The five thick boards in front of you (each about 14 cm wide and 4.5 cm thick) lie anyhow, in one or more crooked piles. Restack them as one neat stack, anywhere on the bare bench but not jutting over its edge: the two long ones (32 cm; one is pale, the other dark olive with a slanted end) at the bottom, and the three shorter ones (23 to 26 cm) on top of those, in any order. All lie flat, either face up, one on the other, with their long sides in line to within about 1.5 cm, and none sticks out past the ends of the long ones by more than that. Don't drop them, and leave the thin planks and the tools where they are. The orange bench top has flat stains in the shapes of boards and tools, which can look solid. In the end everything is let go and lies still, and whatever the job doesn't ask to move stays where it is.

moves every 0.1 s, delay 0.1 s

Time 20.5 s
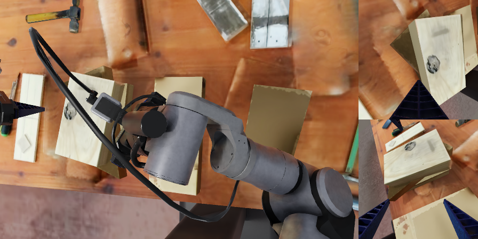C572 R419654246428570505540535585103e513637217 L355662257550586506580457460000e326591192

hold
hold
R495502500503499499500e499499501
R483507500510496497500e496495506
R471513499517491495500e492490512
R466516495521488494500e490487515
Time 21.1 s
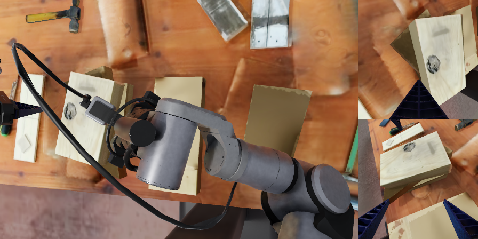C572 R414656247430571510538525589103e512635218 L355662257550586506580456460000e326591192

R471517494520488494500e491487513
R481512494514491495500e493491509
R493505496505496498500e497496504
R498500498
hold
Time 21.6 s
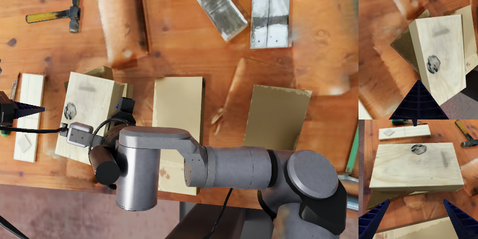C572 R405662245433572518525500597103e509631223 L355662257550586506580457460000e326591192

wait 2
R497505500 L502505499
R495511501 L504511499
R495515500 L507514497
R496515500 L509514496
R496514500 L509514495
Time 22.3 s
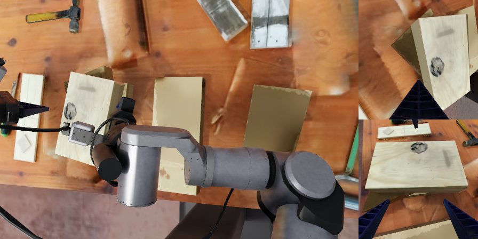C572 R403665246433572517525500597103e508632222 L355665258550586508581457460000e326592192

R495515501e500499501 L508514495
R495513501e500498502 L508513496
R496512502 L509512496
R494512502 L511512495
R495508501 L509508495
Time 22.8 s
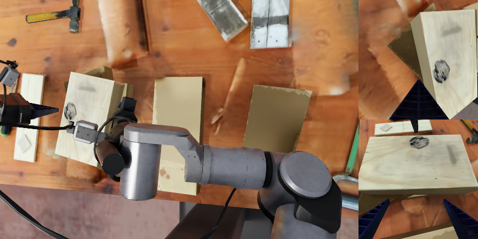C572 R400672246433572517525500597103e507633221 L358672257550587508581457460000e326595192

R494505501 L510504495
R491502502 L512502496
R493501501e497492507 L510502496
R495498501501500501500e501491507 L508500495
R495495501 L510499495499502498500
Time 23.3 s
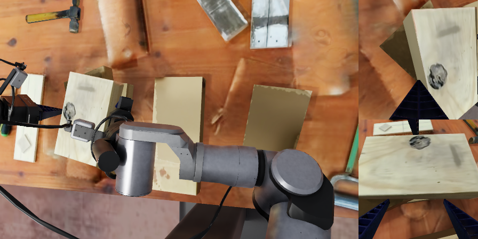C572 R397674247433572517525501597104e505632222 L362674257550587507581457460000e326596191

R496496500 L509499495499502498500
R494494500501500502500 L511498495498502497500
R492492500501499504500 L514498494498502497500
R492492500501499503500 L514498494498502497500
R492488500501500503500e501492506 L514494495499502497500
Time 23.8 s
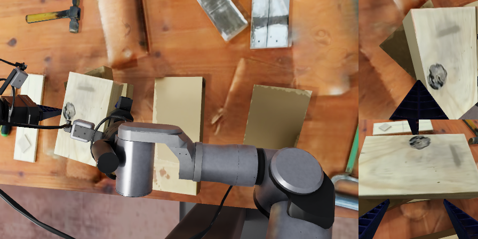C572 R397674247433572518525500597104e505631223 L361674256549587507581457461000e326596191

R492485500501500503500e501489508 L514491495499503497500
R494477501502499503500 L516483495499503496500
R495472500502499503500 L517478495499503497500
R495477501501499503500 L516483495500503497500
R493486501501499503500 L515492495500503497500
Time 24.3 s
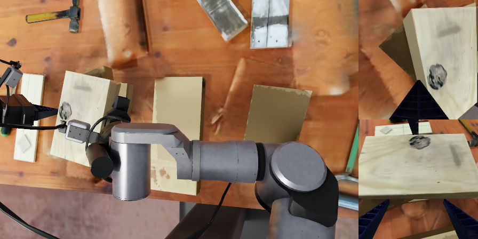C572 R398669247433572518526500597104e506627226 L362670256549587507581457461000e325594191

R493491500501500503500 L514497495499502497500
R493491500501500503500 L514497495499503497500
R492491500501499503500 L514497494499503497500
R492491500501499503500 L514497494499503497500
R493491500501499503500 L514497494499503497500
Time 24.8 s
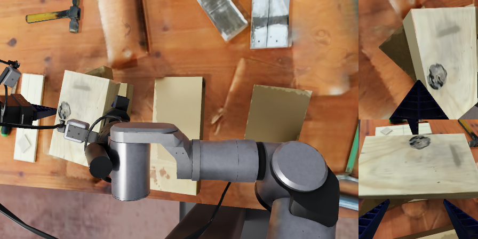C572 R398668247433572518526500597104e506627226 L362668256549587507581457460000e325593191

R492491500501499503500 L514497495499503497500
R492491500501500503500 L514497495499502497500
R492491500501500504500 L514497495499502497500
R492491500501499504500 L514497494499503497500
R492490500501499503500 L514497494499503497500
R492490500501499503500 L514497494499503497500
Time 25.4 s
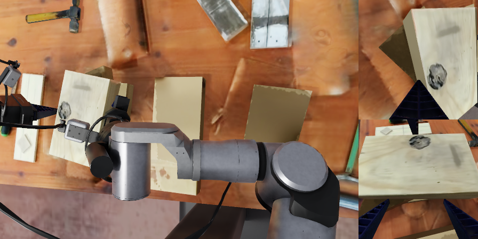C572 R398668247433572518526500597104e506627226 L362668256549587508581457461000e325593191

R492490500501499503500 L514497494499503497500
R492491500501500503500 L514497494499503497500
R492491500501500503500 L514497494499503497500
R498490499501499503500 L519496494499503497500
R504490499 L525496493499503497500
R506490499501499502500 L529496493499503497500
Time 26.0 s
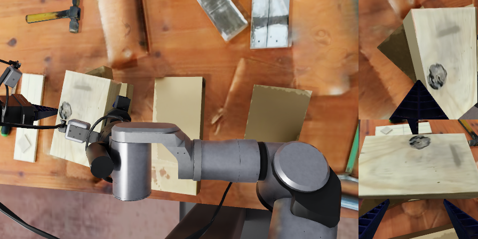C572 R399668247433572517526500597104e507626226 L364668256549587507581457461000e325593191

R506490498 L529496492499503497500
R506489498501500502500 L529496492499503497500
R506489498 L529495492499503497500
R506489498501499502500 L529495492499504497500
R506489499 L529496491499504496500
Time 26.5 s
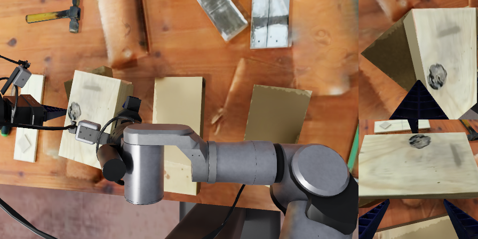C572 R407668246435574518526500597104e513626226 L371668256549587507581457461000e325593191

R501490499 L524497492499503496500
R501491499501500502500 L524497492499503497500
R504491498 L527497491499503497500
R507491499500499502500 L530497491499503497500
R507491499500499501500 L530497491499503497500
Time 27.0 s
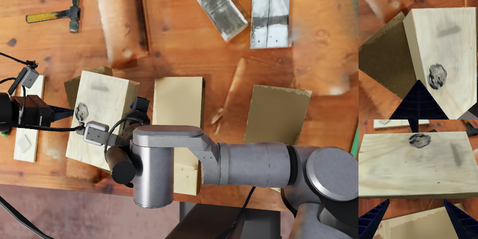C572 R412667246436575517526500597104e517625225 L377668255550586507581457461000e326593192

R507491499 L530496492499504497500
R506491499 L529496491499504497500
R506491498501500502500 L530496491499503497500
R506491499 L529497491499503497500
R506491499500499502500 L530497491499503496500
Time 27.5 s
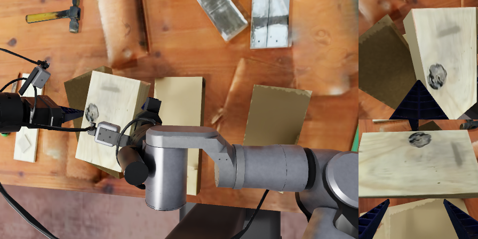C572 R420668245438577517526499597104e523624224 L384668255549587507581457461000e326594193

R506491499500499501500 L529496491499503496500
R506491499 L529496491500503497500
R506491499 L530496491500503497500
R506491499501499502500 L530496490499504497500
R505491499 L529495490499504497500
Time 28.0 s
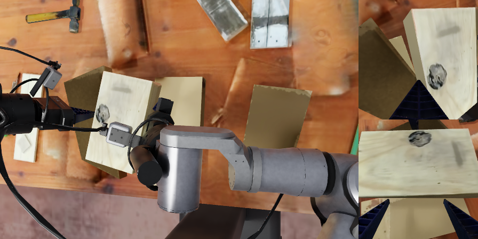C572 R428668244441579516526500596104e529622222 L392668254550586507581457461000e327596195

R506491499501499502500 L529495490499503497500
R506492498 L529496490499503497500
R505492499501500502500 L529496491500503496500
R505492499501500501500 L529496490500503496500
R506492499 L529496490499503497500
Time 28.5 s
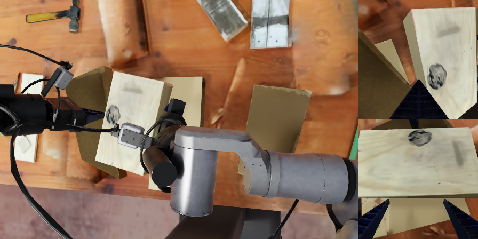C572 R435668244443580516527500596104e535620220 L399668254550586507581456461000e329598198

R506493499 L529496490499504497500
R505493499501499502500 L529496490499504497500
R505492499 L528496490499503497500
R505492499501499502500 L528495489500503497500
R504493499 L528495489500503497500
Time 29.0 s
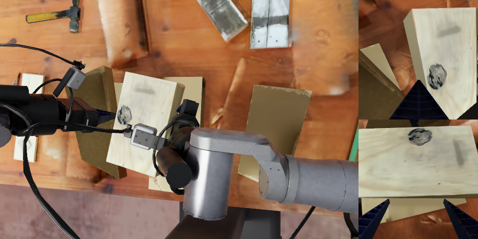C572 R443668243445582515527500596104e540618218 L407668253550586506581456461000e331601202

R505493500501499502500 L528496490500504497500
R505494500 L529497490500504496500
R504494499501499502500 L528497489499503497500
R504494499 L528497489499503497500
R504494500502499502500 L528496490500504497500
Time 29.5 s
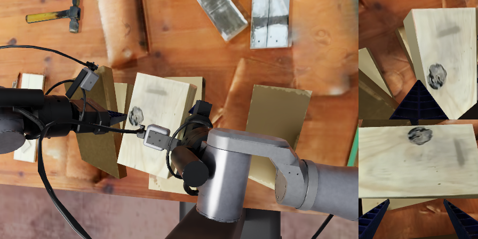C572 R450669242447584515527500596104e546615214 L415669253550586507581456460000e334604205

R504494499 L528496489500503497500
R504494499501499502500 L528496489499503496500
R504494499 L528496489499504496500
R498493501501499503500 L522495490499503497500
R497493501502499503500 L521496491500502497500
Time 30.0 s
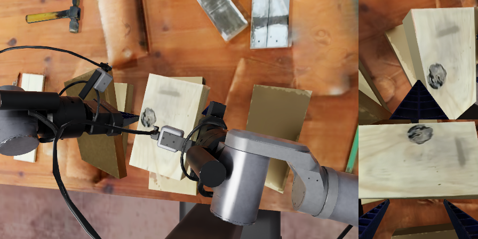C572 R457670242450585514527500596104e551613210 L422670252550586506580456460000e337607209

R500493501502499503500 L524496490500503497500
R504494499501499502500 L528496489500504496500
R504494500 L528496489500503497500
R503495500501499502500 L527496489499503497500
R503495500 L527495489499504497500
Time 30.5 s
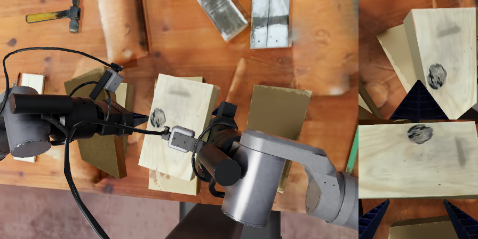C572 R464671241451586514527500596104e555610207 L428671251550586507580456460000e340609212

R503494500502499502500 L528496489499503496500
R503493501502499503500 L527496490499502496500
R496492502502499504500 L520496491499502497500
R496493502502499503500 L521495492500503497500
R499494502502499503500 L524496491500503497500
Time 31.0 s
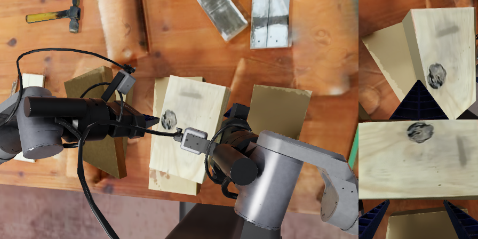C572 R470672240453587513527500596104e558607204 L434672250551586506580456459000e344611215

R502494501501499503500 L527496490499502496500
R502494501501499503500 L527496490499502496500
R501494502502500503500 L526496491499502497500
R501494502502500503500 L526495491499503497500
R502494502502499503500 L527496491499503497500
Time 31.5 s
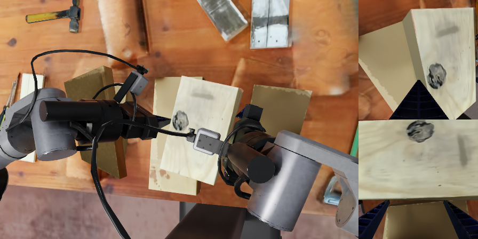C572 R477673240456589512528500596104e561604200 L442673250551586506580456459000e349614219

R502494502502499503500 L527496491499502496500
R495493502502499503500 L520495491500502496500
R495494503502499503500 L520495491500502497500
R499494502502499503500 L524495491499503497500
R502495501501500503500 L527494490499503496500
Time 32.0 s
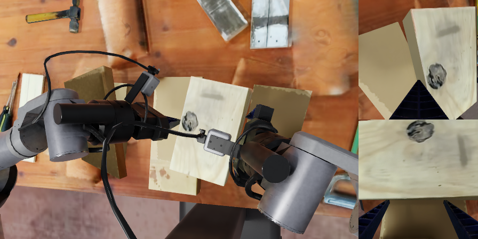C572 R483674239458590512527500596104e564600196 L447674249550586506580456459000e354616221

R501495502501500503500 L527495491499502496500
R502495502502499503500 L527495491500502496500
R502495503502499503500 L527495491500502496500
R501495502 L527495490499503497500
R501496502501500503500 L527495491499503497500
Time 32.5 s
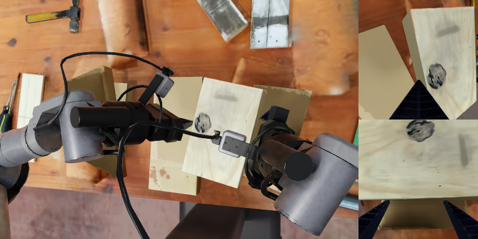C572 R491675238460591512527500596104e566595192 L455675249551586506580456459000e359618224

R495495503502500503500 L521493492500502496500
R495494503502499503500 L521493491500502496500
R499495503502499503500 L524494490499502496500
R501496502501500502500 L527495490499503496500
R501496503 L527495491500503496500
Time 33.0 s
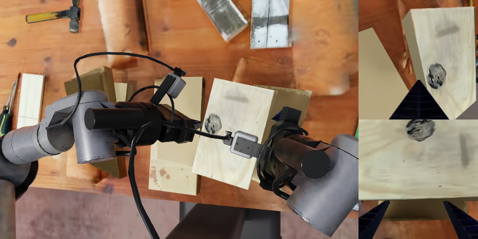C572 R496675238462592511528500596104e567592189 L461676248551586506579456458000e365619226

R501495503502499503500 L527494490500502497500
R501496503502499503500 L527494490499502497500
R501496503502500503500 L527494490499503496500
R500496503502500503500 L527494490499502496500
R495495504502499503500 L521493491500502496500
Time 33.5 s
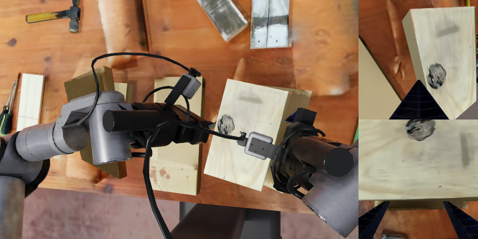C572 R504677237464593511528500596104e568587186 L468677248551586505579456458000e371621228

R495495504502499503500 L521493491500503496500
R498496503502500503500 L525494490499503496500
R501498503501500502500 L528495490499502496500
R501498504 L527495490500502496500
R501498503 L527494489500503496500
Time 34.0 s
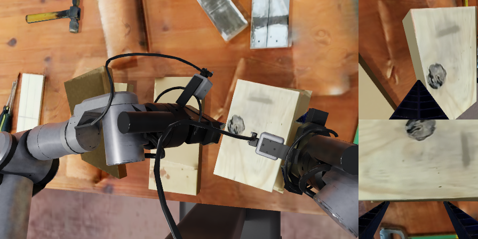C572 R509677237466593510528500596104e569584184 L473678247550586505580456458000e376621229

R501498503502500502500 L528494490499503496500
R498497504 L524493490499502496500
R494499504502500503500 L521495490499502496500
R493502504502500503500 L520498490499502495500
R492505505502499503500 L519502490500502495500
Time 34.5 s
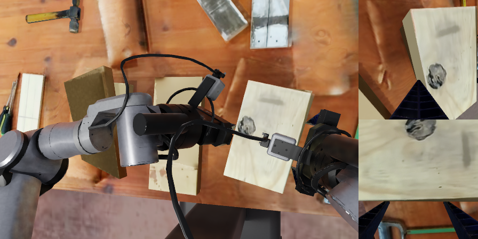C572 R515679236468594510528500596104e569582183 L479680247550586505579456458000e382622230

R489508505502499504500 L517504490499502496500
R487507504502500504500 L515503490499502496500
R486505505502499504500 L514501490499502496500
R486503505502499504500 L514499490499503496500
R486501504502499504500 L514498490499503496500
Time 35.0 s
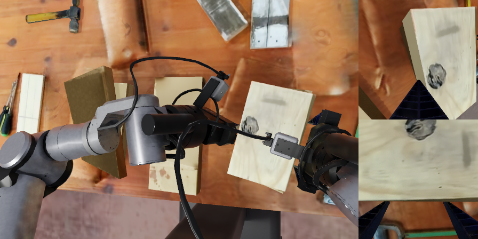C572 R516684236468594510528500596104e569585183 L481685247551586506579456458000e383625228

R487499503502500504500 L513497490499502496500
R487499503501500504500 L511498490499501497500
R490499502501500503500 L507499492
R494500500501500502500 L505500493499501499500
R497501499500500501500 L502501495
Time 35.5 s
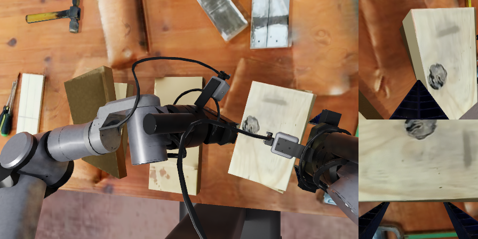C572 R516686237468594510529500596104e569586183 L481686247551586506579456458000e383625228

R499501498499500500500 L499502496499501501500
R503500497 L496501497
R506498497 L492499499
R509493497 L490493502
R510489498 L491488500
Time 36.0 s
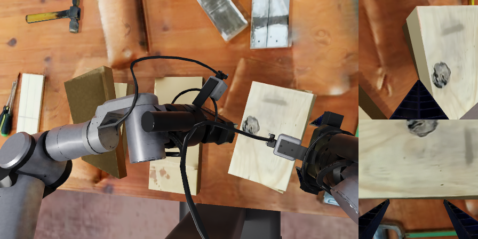C572 R518685235468594509529500596104e569584182 L479686247550586505580456459000e382625228

R508481498 L494479499
R506475497 L495472499
R503472499 L498467499
R501472500 L499468499
R483471502 L484468499
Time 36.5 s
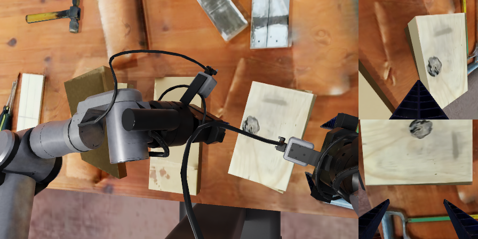C572 R521674234468594509529501596104e568572180 L475675248550586504580456459000e378620230

R467472503 L467469500
R457471502 L460470501
R458471503 L462471499
R457471504 L461471500
R458471504 L461471500
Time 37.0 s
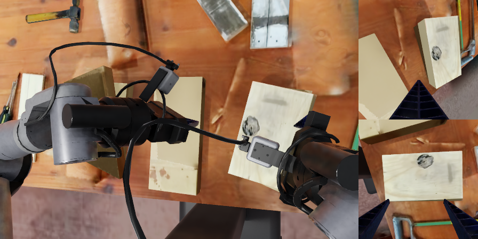C572 R505660235468594509530501595104e567575185 L458660249550586504580456459000e364612229

R458470504 L461471500
R459471504 L461472500
R459472503 L460472500
R459472503 L460472500
R476483503 L477484500
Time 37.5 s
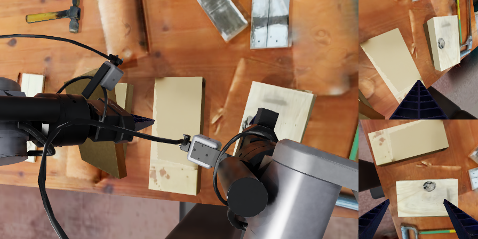C572 R484645236468594509529501596104e561587203 L438645249551586504579455459000e349604222

R493494501 L494496498
L500500496
L501500496
L501500496
L500500497
L500500498
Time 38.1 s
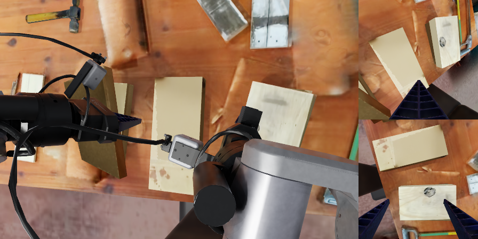C572 R480642236468594509529500596104e558588209 L434643250551586505579456458000e345601220

hold
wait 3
L493505501498498501500e496500496
L473519504490494502500e487499488
L446537506481487502500e475498476
L419549510475477502500e468495465
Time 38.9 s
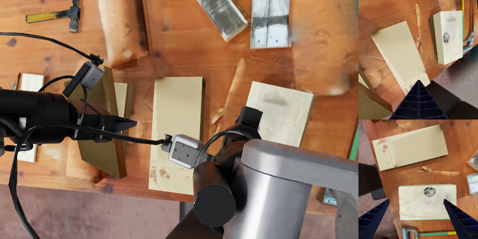C572 R480642236468594509529500596104e558588209 L427648249550587499581453465000e342600216

L401552506473471501500e467490459
L388549501476467501500e470483457
L382541496482466503500e475479459
L387530492488469505500e482477465
L405519491493475506500e489480474
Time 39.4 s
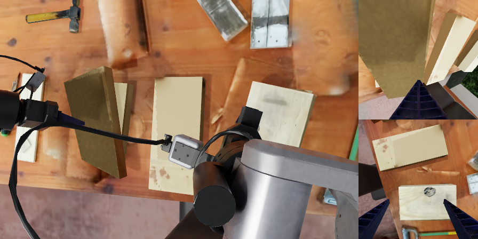C572 R480642236468594509529500596104e558588209 L376669247553584490583451526000e328593197

L437510493497484505500e494487485
L473504498499492502500e498495494
L492502501499497501500
L497501501
L497501502
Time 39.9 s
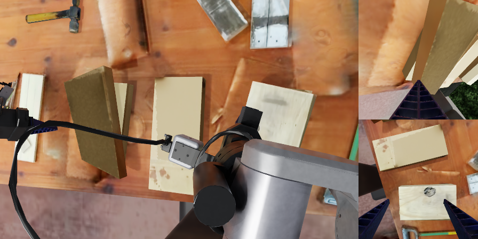C572 R480642236468594509529500596104e558588209 L356673244550586496579456544000e325588190

L497501501
L497501501
L497501501
L498501501
hold
hold
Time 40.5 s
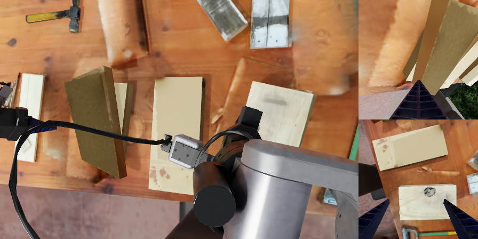C572 R480642236468594509529500596104e557588210 L355673245550587496579457544000e325588191

hold
R495500502500499501500e498502503
R481502505498497505500e493506510
R462504511496494511500e487512517
R447506516495492515500e479516524
R435509519494491517500e472519529
R428513521495490517500e464520532
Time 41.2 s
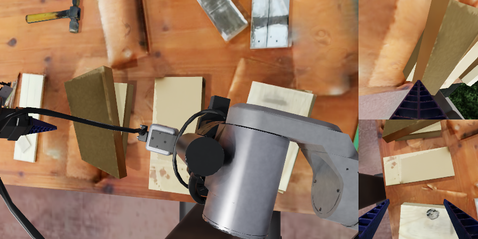C572 R462644240452588500517510598104e550593217 L355673245550587496579457544000e325588191

R424518522496490516500e457519532
R424525521498491514500e452517530
R428533520501491510500e449515526
R434538518504492507500e447512522
R442540516506493504500e449509516
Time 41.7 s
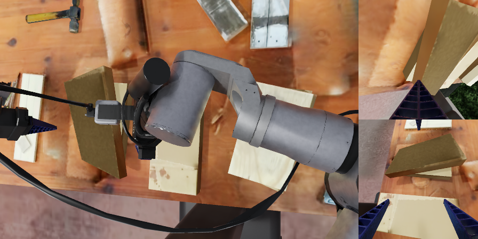C572 R422656249432572486495514599104e527602231 L355673245550587496579457544000e325588191

R452539514508494502500e453507511
R462534512508495501500e461505507
R474527510508496500500e470503504
R486516507505498499500e482501502
R495507504e492500501
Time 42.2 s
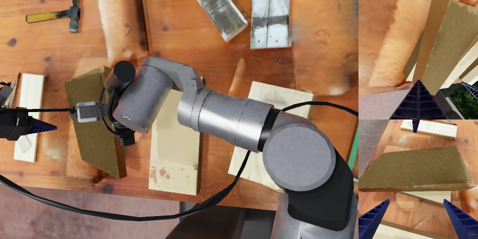C572 R402671254431571488484502599104e508605236 L355673245550587496579457544000e325588191

R499502503
hold
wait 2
R498506501 L502506500
R496511500 L504511501
R495515499 L505514501
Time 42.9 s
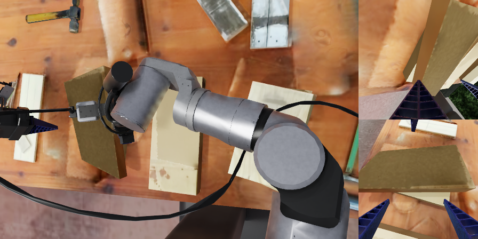C572 R400674255431572489484500599104e505606236 L356674245550587496579457544000e325589191

R495515500 L504514501
R496515500 L505514501
R496515500 L505514500
R496513499 L504513500
R495512499 L505512501
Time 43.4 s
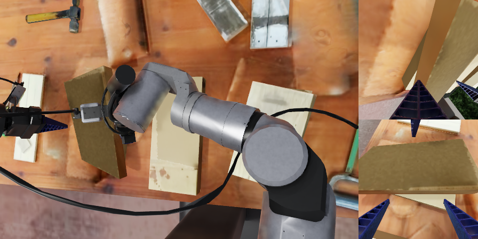C572 R397681254431572489484500599104e501610235 L358681246550587496579457544000e326593193

R493513500 L507512501
R496509500 L505507501
R495504500 L506503501
R492502500 L509502503
R489499497500499501500 L513499503501501498500
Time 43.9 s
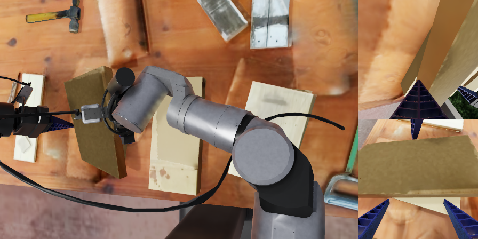C572 R394685254432572489484500599104e498612234 L360685246549587496578457545000e326596194

R490495496500499502500 L516496502501502497500
R489492494500499503500 L516494502501502496500
R486489493500499504500 L519493503502502495500
R486489493499499504500 L519493503502502495500
R486486493499499504500 L519490504501501495500
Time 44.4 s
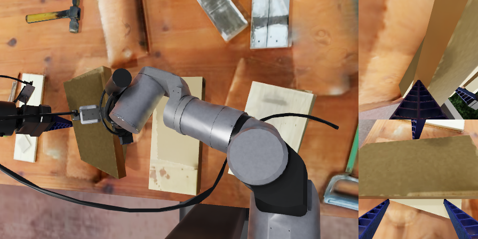C572 R393686254432572489484500599104e496612234 L361686247549587497578457545000e327596194

R485481494500499505500 L519486504501501495500
R486473494500499505500 L519478504502502495500
R488467494500499505500 L520472504502502495500
R494470493500500504500 L526474503502503495500
R499475492500500504500 L531479502501503494500
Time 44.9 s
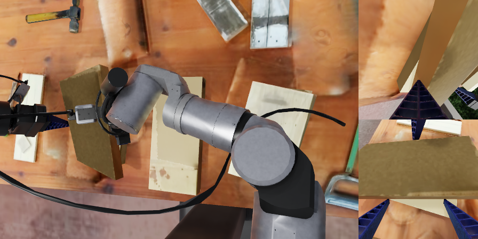C572 R394680254431572489484500599104e499610235 L362680247550587497578457545000e326594193

R495482493500499504500 L528485501501503494500
R489486493500499504500 L521489502501502495500
R487488493500499504500 L519491502501502495500
R486488494500499504500 L519491502501502495500
R486488494500499505500 L519492503502502495500
